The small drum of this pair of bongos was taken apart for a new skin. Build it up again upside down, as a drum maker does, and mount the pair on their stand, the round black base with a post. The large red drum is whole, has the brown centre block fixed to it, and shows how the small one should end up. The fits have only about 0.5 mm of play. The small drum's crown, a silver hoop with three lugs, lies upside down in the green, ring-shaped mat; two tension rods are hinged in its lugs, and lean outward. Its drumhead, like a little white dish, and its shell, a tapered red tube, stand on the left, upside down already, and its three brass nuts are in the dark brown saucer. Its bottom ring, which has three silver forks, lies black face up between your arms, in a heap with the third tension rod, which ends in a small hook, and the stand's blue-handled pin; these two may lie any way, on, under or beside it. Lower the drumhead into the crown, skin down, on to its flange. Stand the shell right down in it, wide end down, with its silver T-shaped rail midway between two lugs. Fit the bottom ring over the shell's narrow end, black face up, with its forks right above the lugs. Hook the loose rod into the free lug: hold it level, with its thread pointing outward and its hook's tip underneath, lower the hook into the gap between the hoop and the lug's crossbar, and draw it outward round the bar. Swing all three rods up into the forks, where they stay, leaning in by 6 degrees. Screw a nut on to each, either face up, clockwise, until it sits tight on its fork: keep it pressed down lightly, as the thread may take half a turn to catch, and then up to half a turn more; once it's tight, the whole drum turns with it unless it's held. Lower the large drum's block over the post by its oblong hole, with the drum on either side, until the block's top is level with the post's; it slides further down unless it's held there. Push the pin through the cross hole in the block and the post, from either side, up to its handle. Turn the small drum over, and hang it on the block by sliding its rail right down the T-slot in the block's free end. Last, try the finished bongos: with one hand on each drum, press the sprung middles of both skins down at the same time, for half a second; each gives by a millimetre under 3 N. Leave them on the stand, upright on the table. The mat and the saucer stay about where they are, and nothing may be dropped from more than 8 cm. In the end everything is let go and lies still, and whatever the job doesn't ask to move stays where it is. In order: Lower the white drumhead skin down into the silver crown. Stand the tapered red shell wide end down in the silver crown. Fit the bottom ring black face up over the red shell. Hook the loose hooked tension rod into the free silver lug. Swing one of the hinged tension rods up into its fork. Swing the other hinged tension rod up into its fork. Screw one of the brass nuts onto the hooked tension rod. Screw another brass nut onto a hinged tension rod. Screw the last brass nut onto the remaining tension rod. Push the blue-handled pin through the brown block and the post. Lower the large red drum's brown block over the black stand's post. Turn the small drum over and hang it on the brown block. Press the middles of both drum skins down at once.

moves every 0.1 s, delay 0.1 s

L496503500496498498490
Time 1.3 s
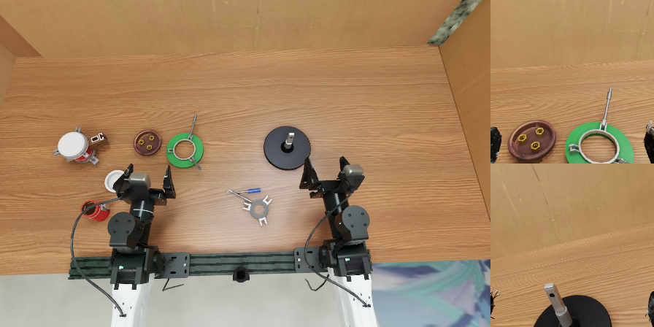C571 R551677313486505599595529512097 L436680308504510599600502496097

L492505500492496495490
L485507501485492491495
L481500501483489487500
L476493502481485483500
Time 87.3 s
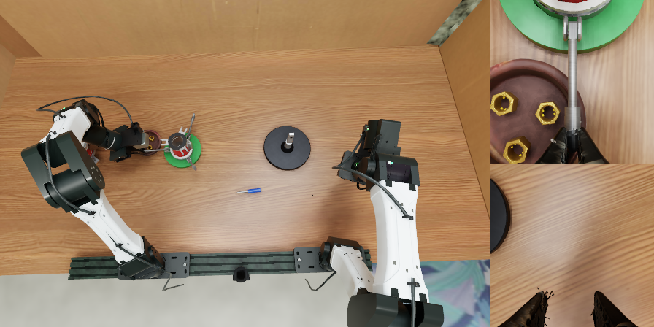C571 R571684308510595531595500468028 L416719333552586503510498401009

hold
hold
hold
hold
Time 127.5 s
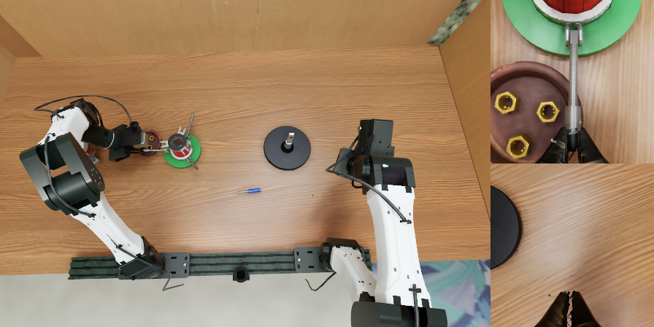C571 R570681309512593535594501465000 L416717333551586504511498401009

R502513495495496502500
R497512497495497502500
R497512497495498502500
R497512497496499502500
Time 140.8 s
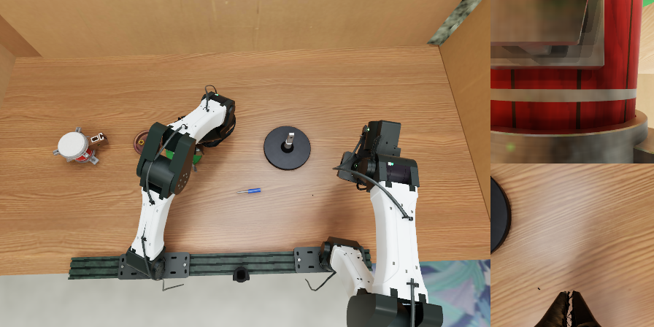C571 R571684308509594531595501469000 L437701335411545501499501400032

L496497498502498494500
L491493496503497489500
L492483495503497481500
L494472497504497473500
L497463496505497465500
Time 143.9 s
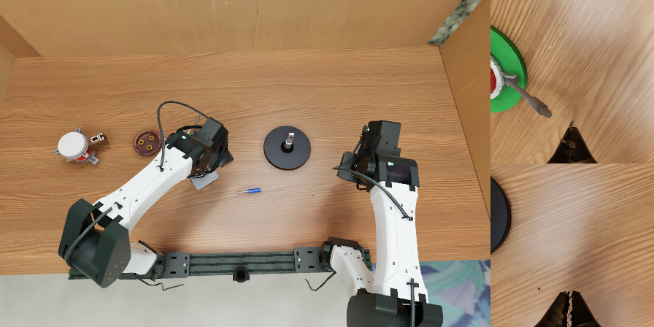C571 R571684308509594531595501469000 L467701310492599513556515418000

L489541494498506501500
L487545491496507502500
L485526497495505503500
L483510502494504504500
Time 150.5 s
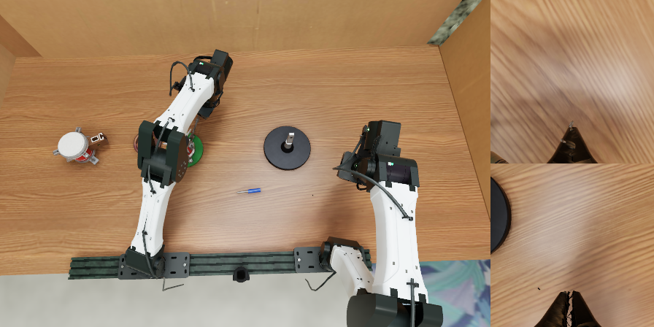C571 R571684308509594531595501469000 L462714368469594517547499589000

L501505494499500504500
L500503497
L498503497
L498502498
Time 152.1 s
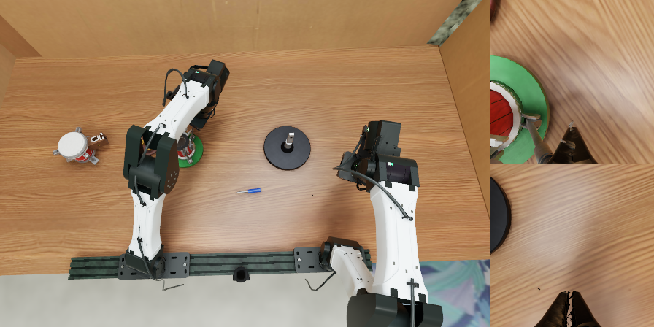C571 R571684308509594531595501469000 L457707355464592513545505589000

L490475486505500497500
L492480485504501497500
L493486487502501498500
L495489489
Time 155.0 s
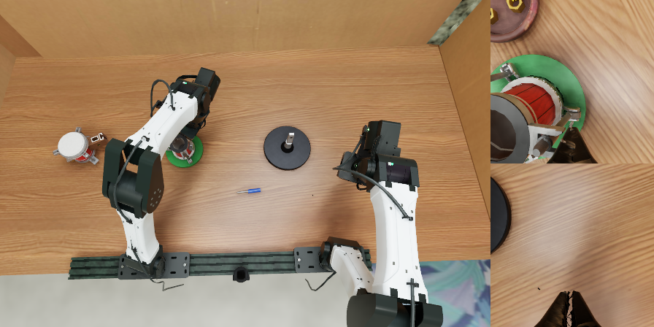C571 R571684308509594531595501469000 L454702348467593517546500589000

L512511510
L510516507
L510518505497502501500
L506514504497501501500
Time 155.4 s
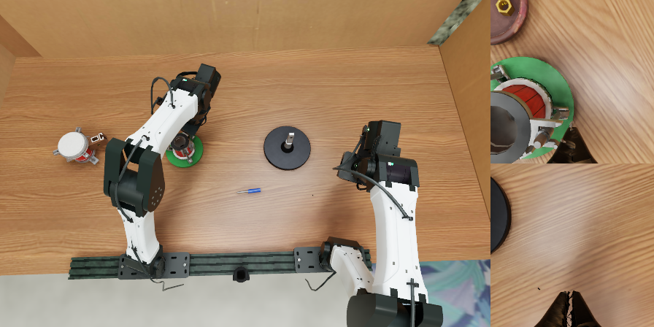C571 R571684308509594531595501469000 L455702350467593518546499589000

L503510503497500501500
L503509503
L505511504
L506512504
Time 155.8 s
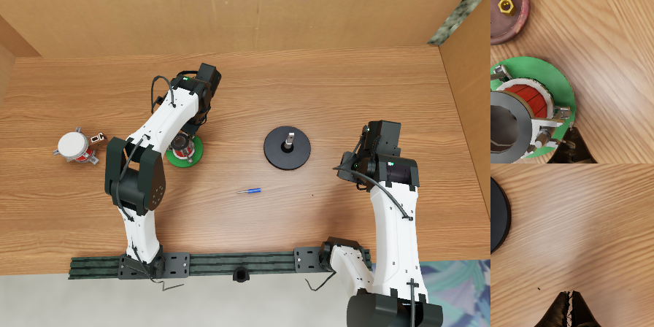C571 R571684308509594531595501469000 L455701350467593517546500589000

L505513503
L505513503
L505513503
L505511502
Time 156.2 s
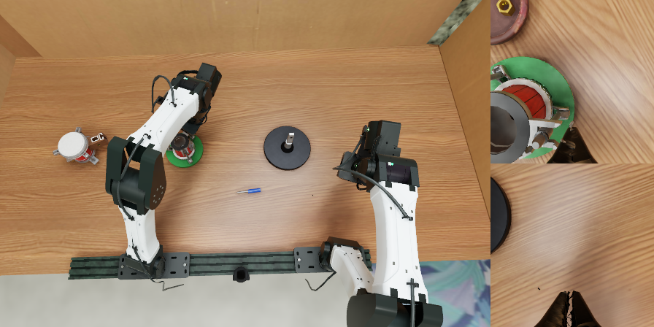C571 R571684308509594531595501469000 L455703350466593516546501589000

L504506502
L502501502
L502500501
hold
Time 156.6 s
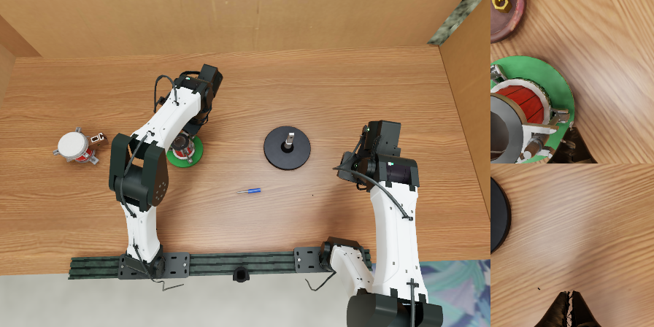C571 R571684308509594531595501469000 L455704350466593515546502589000

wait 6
L499486500502500500500
L499472501503499499500
L496456503504499499500
L494443505505498498500
L482437502501506496523
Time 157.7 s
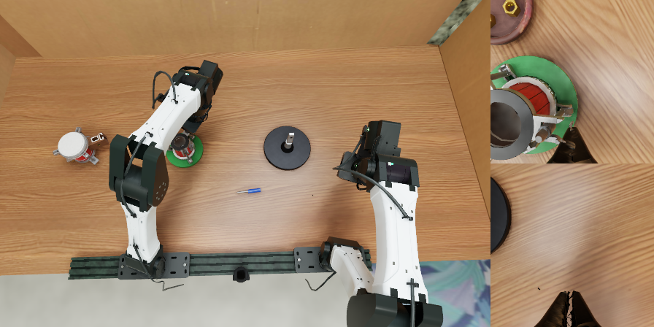C571 R571684308509594531595501469000 L455697349465593513547505588000

L472435498498514494523
L458455492491524493515
L452473488487532491500
L453487487487539490500
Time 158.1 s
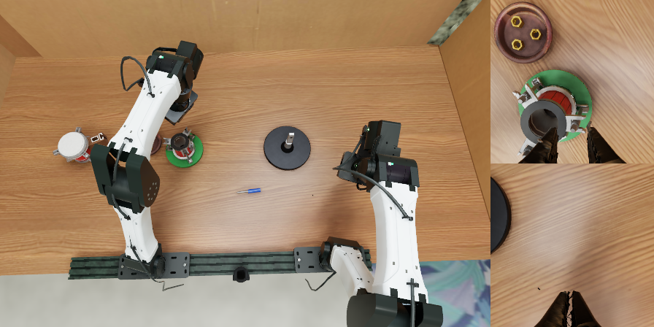C571 R571684308509594531595501469000 L444684348473596509559509580022

L455493487488543489500
L454498482491546488500
L453500482495547487500
L460519482498543488500
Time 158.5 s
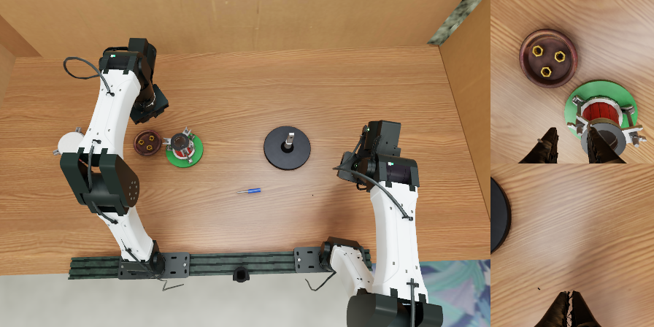C571 R571684308509594531595501469000 L427685344487599504585509552022

L469537485500537490500
L487550486499527493500
L499553488498518495500
L503545491499510497500
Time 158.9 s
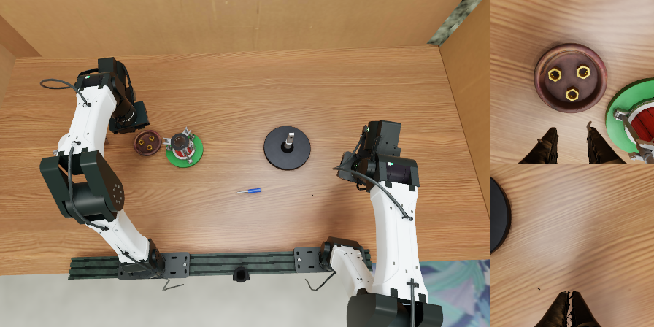C571 R571684308509594531595501469000 L418701342496600508596502526022

L502541491499506498500
L501536491498503498500
L502533489497502498500
L501522490497501498500
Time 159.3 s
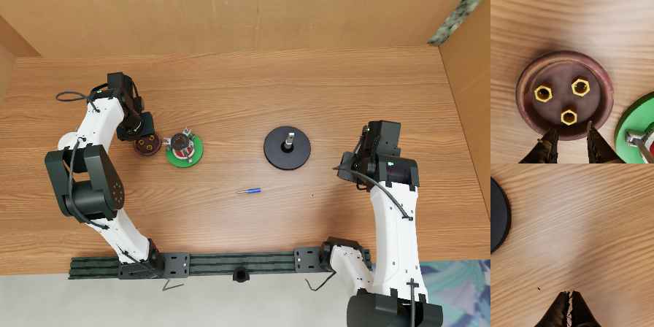C571 R571684308509594531595501469000 L419711342496600509597501523022

L501512491497501498500
L500507493
L500506494
L500506494
L501506494
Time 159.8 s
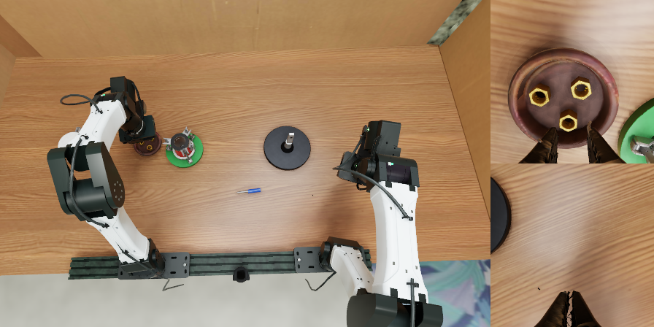C571 R571684308509594531595501469000 L419713342497600508597501522022

L500506494
L499504496
L498502498
L498500499
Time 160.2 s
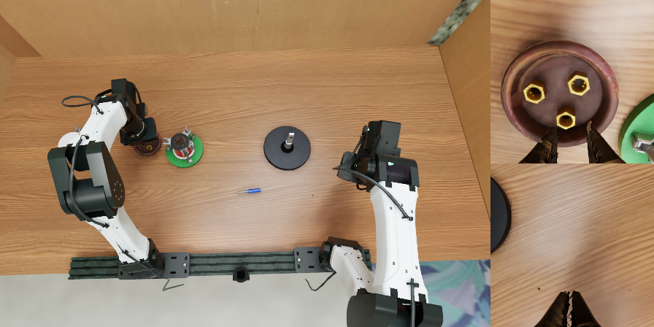C571 R571684308509594531595501469000 L420714340498600507598500521022

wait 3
L497499500500500502500
L495499500500501503500
L496505499499501503500
L497511497497501502500
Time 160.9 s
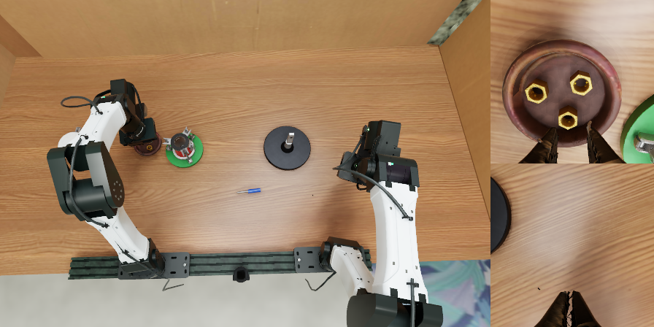C571 R571684308509594531595501469000 L419715340498600507598500521022

L497515495495500501500
L497516494494500501500
L497513495495500501500
L498511496496500502500
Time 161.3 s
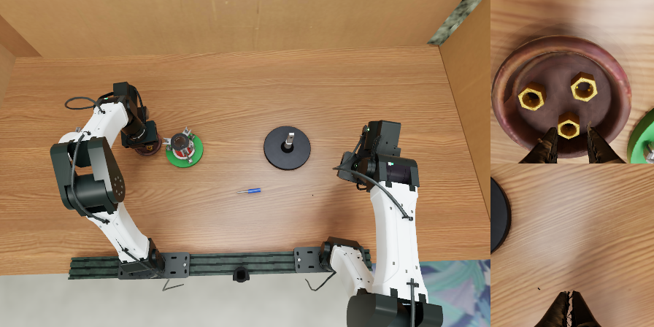C571 R571684308509594531595501469000 L419720339499600502598500521022

L498508497497500502500
L498506497
L498503498
L498502499
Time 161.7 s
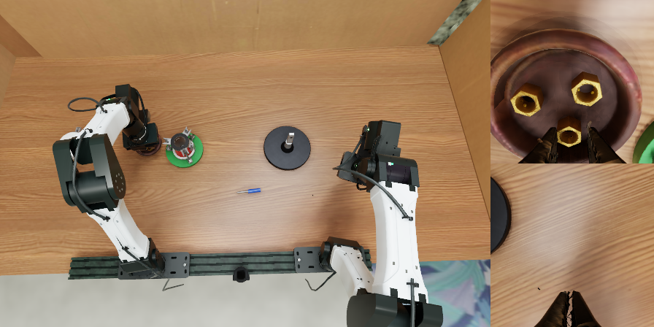C571 R571684308509594531595501469000 L419722338500600500598501521022

L498501499
L497501499
L497501499
L497501500
L498501500
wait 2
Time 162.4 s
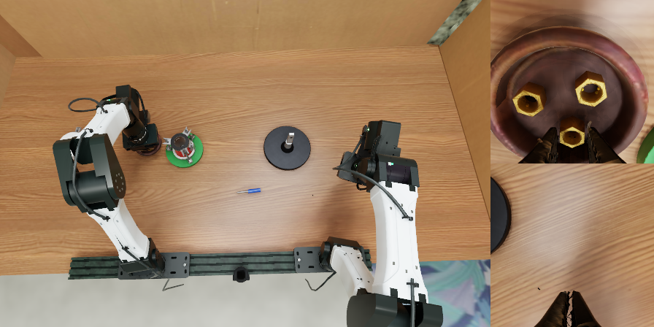C571 R571684308509594531595501469000 L419722337498600499598502521022

hold
hold
hold
hold
L501499501500500499478
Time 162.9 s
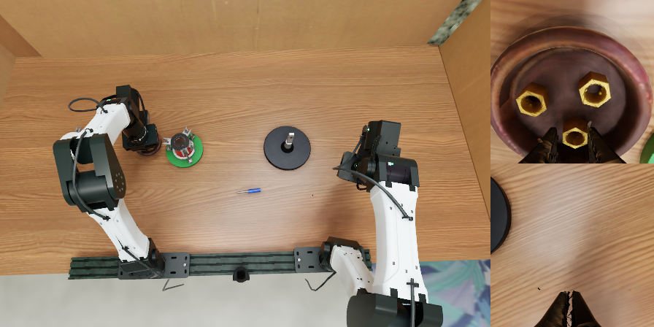C571 R571684308509594531595501469000 L418722337497600499598503521022

L500499501500500499478
L501499501500500499485
L501499501500500499485
L501499501500500499485
L499482507503500499490
L498464512506499500490
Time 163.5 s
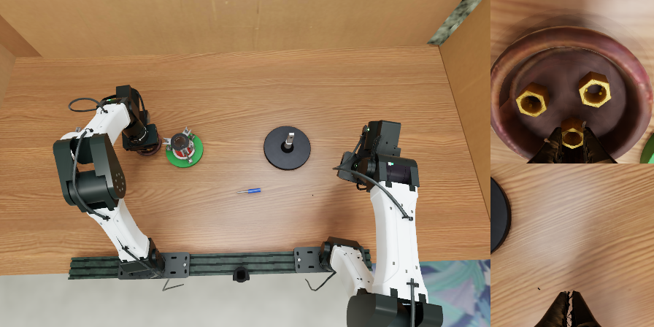C571 R571684308509594531595501469000 L418722337497600498598503521015

L497447514507499500490
L497433514508499500490
L504419513510495500490
L511412513511491500490
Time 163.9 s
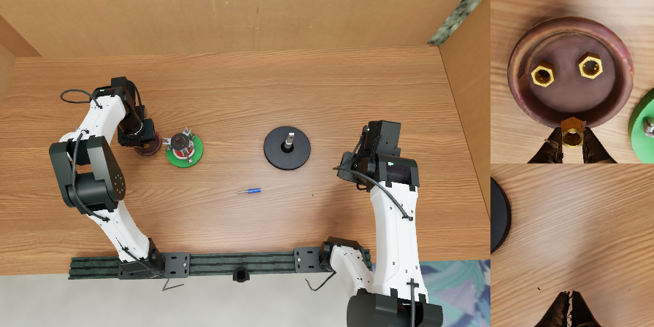C571 R571684308509594531595501469000 L418708337498600495598503521015

L515432509509478500490
L518455505507466501490
L520479499504458501490
L519490496503453502490
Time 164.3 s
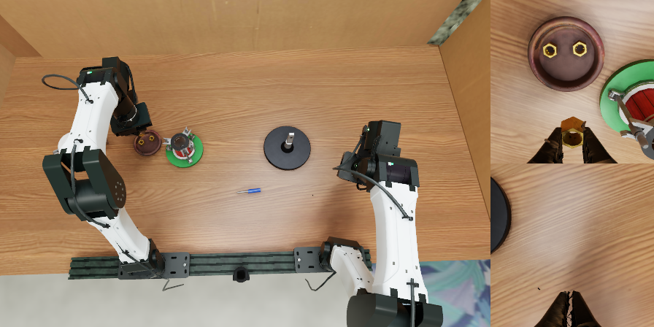C571 R571684308509594531595501469000 L423695338498600497590504544015

L520490498505452502490
L520490496505451503490
L520490494505451503490
L519488494506450504490
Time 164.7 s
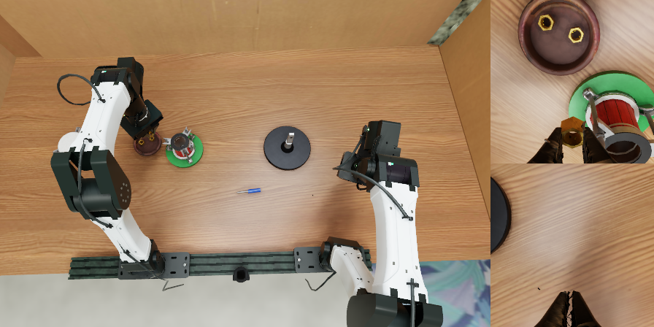C571 R571684308509594531595501469000 L430696338497600495562506578015

L518487494507450504490
L517488495507450504490
L516492495507453504490
L514495496507455504490
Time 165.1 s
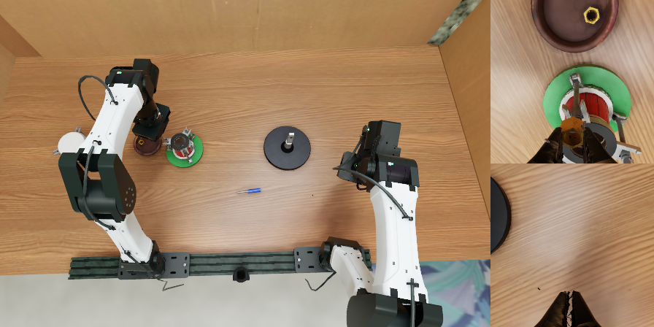C571 R571684308509594531595501469000 L437696337495600496521505598015

L508498496506468504490
L502499496505479503490
L498497496505488503490
L498495497504494502490
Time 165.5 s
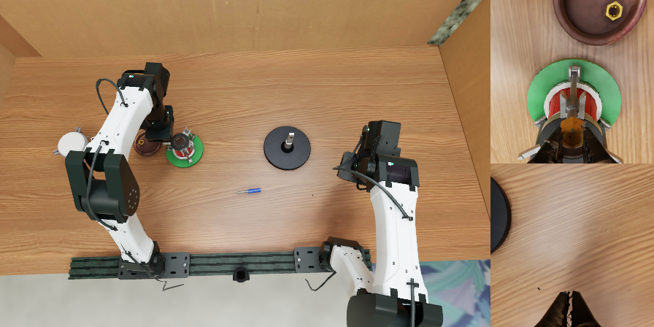C571 R571684308509594531595501469000 L440699337493600496496503600015

L498492498504497502490
L499490498504498502490
L499490497504498502490
L499490497504499502490
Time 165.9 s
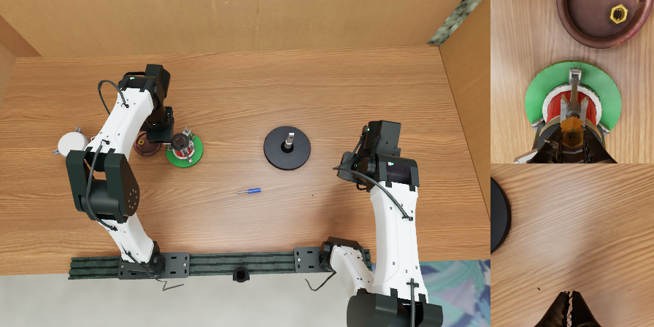C571 R571684308509594531595501469000 L439700336493600496494503600015

L499489498504499502490
L499488498504499502490
L499490499503499501490
L499495499
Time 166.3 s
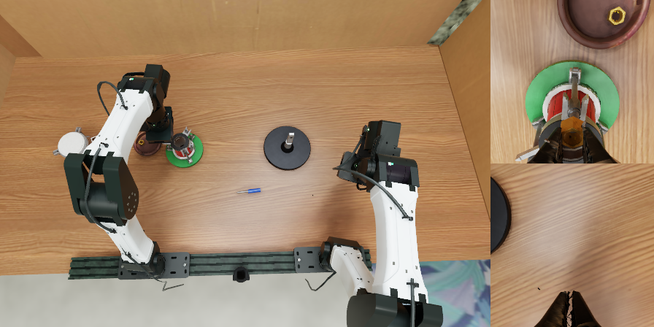C571 R571684308509594531595501469000 L439697336492600500493500600015

hold
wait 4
L500501500499500501490
L501503500498499503490
L501502501498499502490
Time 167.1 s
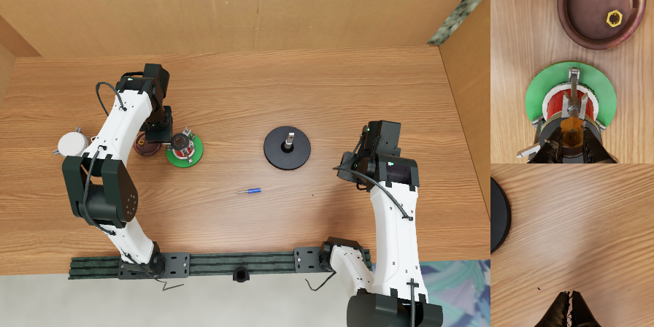C571 R571684308509594531595501469000 L439697336491600500492499600015

L501502502
L500502503
L500502505
L500503504
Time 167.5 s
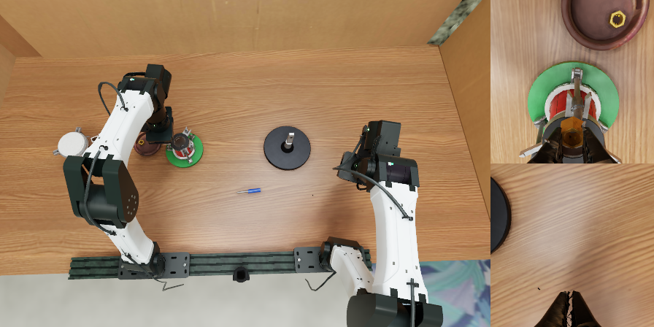C571 R571684308509594531595501469000 L439697335490599499492500600015

L500502505
L500502505
L500502504
L500501502
hold
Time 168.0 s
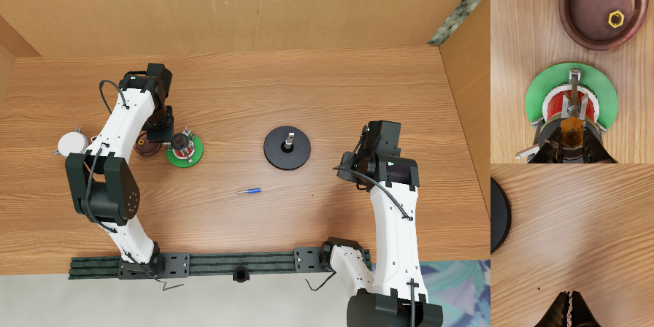C571 R571684308509594531595501469000 L439698336490599498492501600015

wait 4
L500504500499500501490
L500508499498500501490
L500511499497500501490
L500511498496500500490
L500510499497500500490
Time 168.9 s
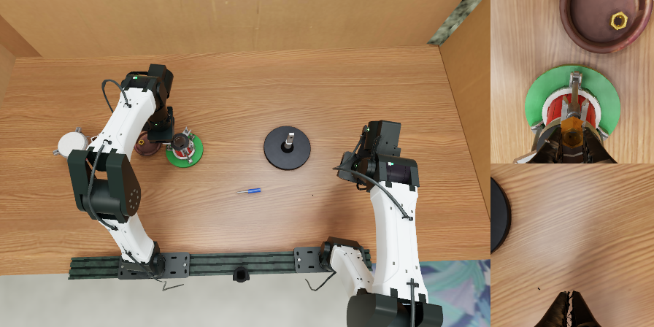C571 R571684308509594531595501469000 L439700336489599495492504600015

L501508499
L500506499498500500490
L500507498
L500507498
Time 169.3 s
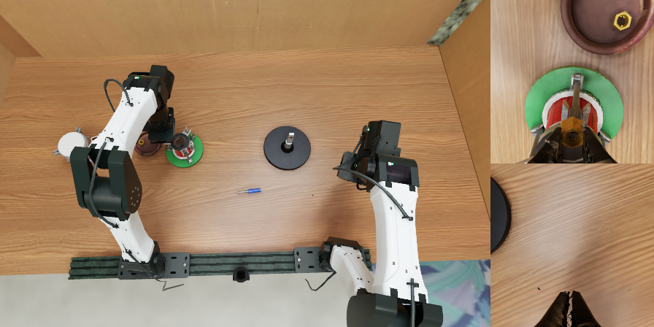C571 R571684308509594531595501469000 L439701337489599494492505600015

L500507497
L500507497
L500507497
L500507497
L500507496
L500507496
L500507496497501500490
L500507495497501500490
L500507496
L500507496
L500507496497501500490
L500507496
L500503497498500500490
L500500497500500500490
L500500498500501500514
L500500497499501500514
L500500497499500500512
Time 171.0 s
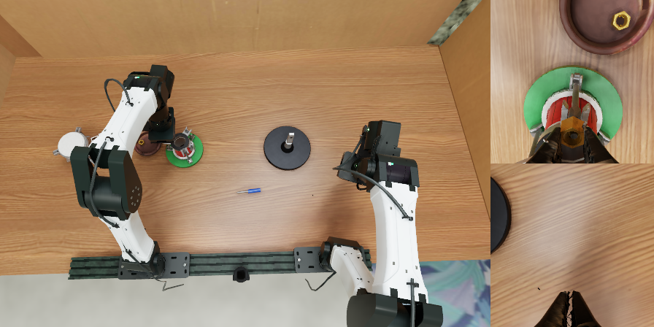C571 R571684308509594531595501469000 L439702337489599493492506599028

L500497498
L501494499
L501494499
L501495499
L500497499
L500498499
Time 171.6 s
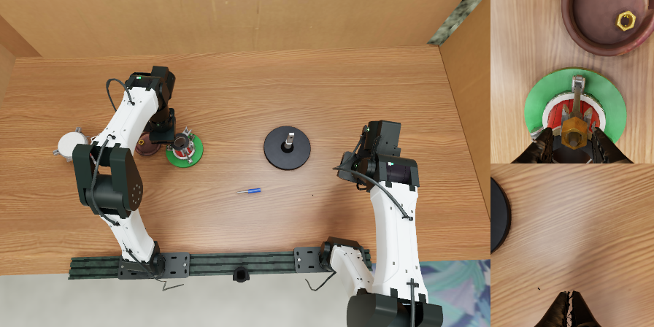C571 R571684308509594531595501469000 L439703336488599492492507599028

L501498500501501500500
L501497500
L501497501
L500497501
L500496501
L500496501
L500496501
L500496501
L500496501
L500496501
L500496501
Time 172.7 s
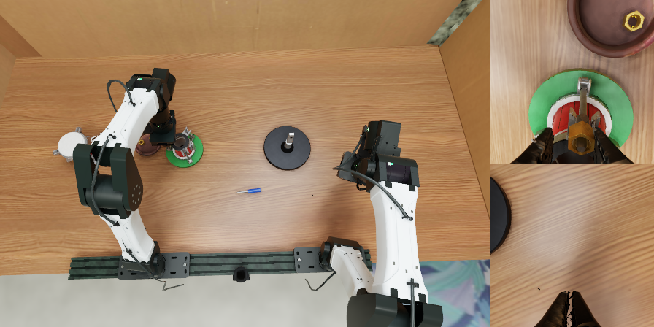C571 R571684308509594531595501469000 L439703335488599491492508599028

L500498501
hold
L500500500499500500472
L500500500499500500472
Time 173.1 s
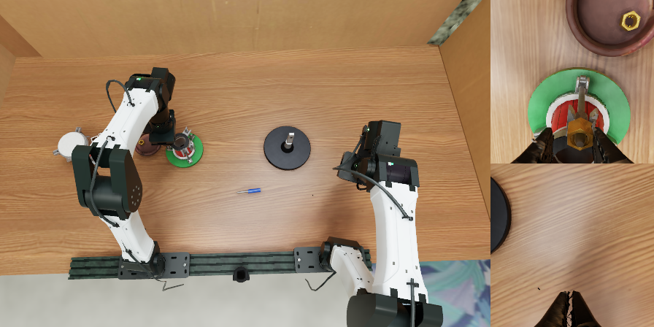C571 R571684308509594531595501469000 L439703335488599492492507599016

L500500501500500500485
L501500502500500500485
L500500501500500500485
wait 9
L500501501
L500502501499500500490
L500502500
L500503501
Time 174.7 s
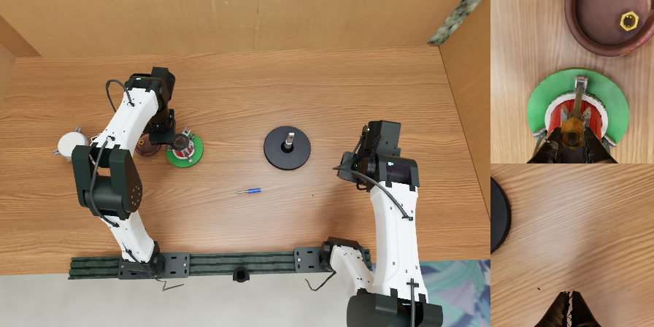C571 R571684308509594531595501469000 L439702336488599493492506599016

L500504499
L500504499
L500504499
L500504499
L500502499
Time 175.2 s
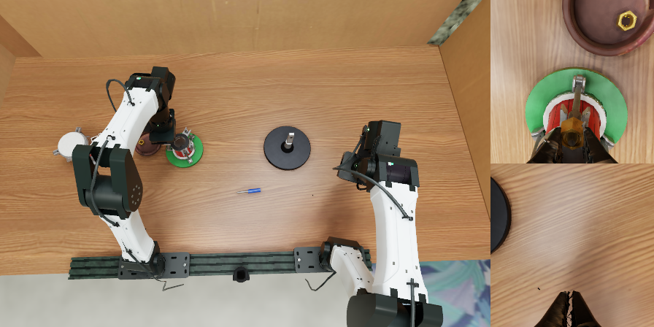C571 R571684308509594531595501469000 L439703336488599493492506599016

L500502499
L500502499
L500502499
L500502499
L500502499
L500502499
L500502498
L500501499
L500501499
L500502499497521498490
L500502500495543497490
L500502500493560496490
L500502500492569495490
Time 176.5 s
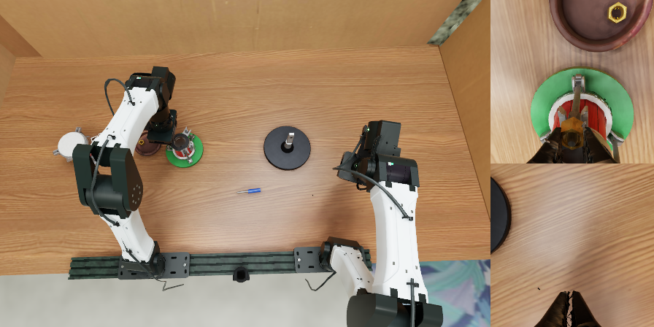C571 R571684308509594531595501469000 L439703336488599492521510597016

L500502500492573495490
L500502500492575495490
L500502500491576495490
L500502499491577495490
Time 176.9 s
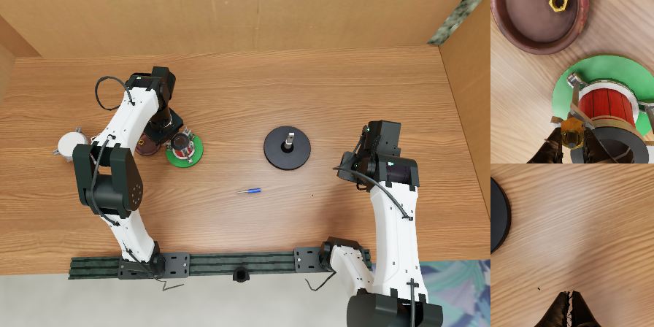C571 R571684308509594531595501469000 L439703336488599493580514558016

L501502499491577495490
L501502498491577495490
L501502498491577494490
L501502498490577494490
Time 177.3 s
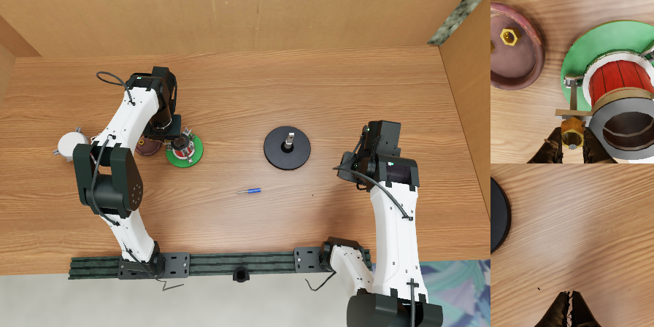C571 R571684308509594531595501469000 L438703336487599493598512487016

L502502497490577494490
L502502498490577494490
L502502498490578494490
L502501498490578494490
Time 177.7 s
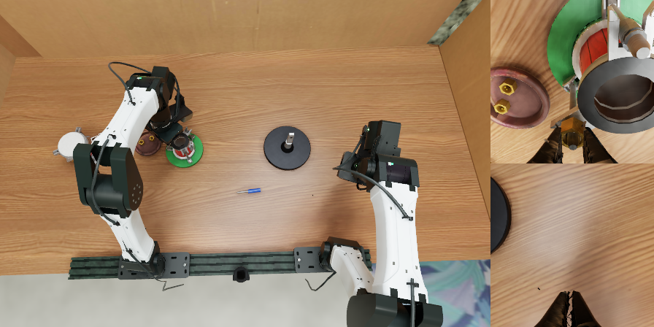C571 R571684308509594531595501469000 L438703337486599495564505423016

L502502496489578494490
L502501495489578494490
L502502495489579494490
L502502494488579494490
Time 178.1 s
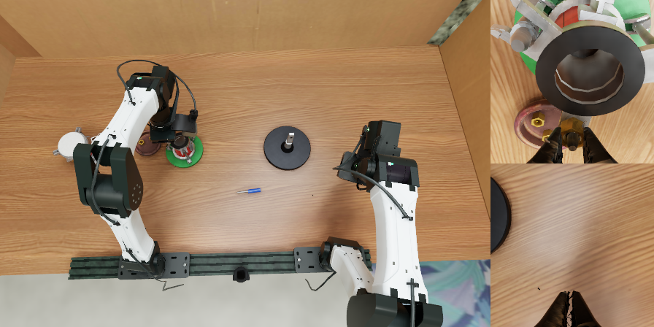C571 R571684308509594531595501469000 L438703338487599495495494400016

L502502494491557495490
L502502494494535496490
L502501494496519497490
L502502493496510497490
